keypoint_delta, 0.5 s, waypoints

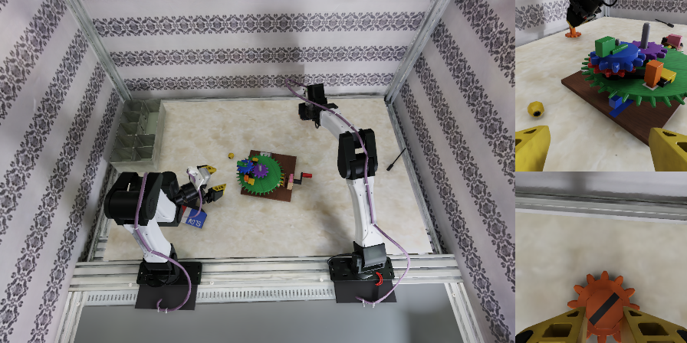R 200 912 824, -7 71 70, 100 0 10, 20. L -144 871 474, 82 18 55, 55 3 -83, 65. Camera 957, -1 87 50, 100 1 0

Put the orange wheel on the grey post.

R493473491512501501487501498
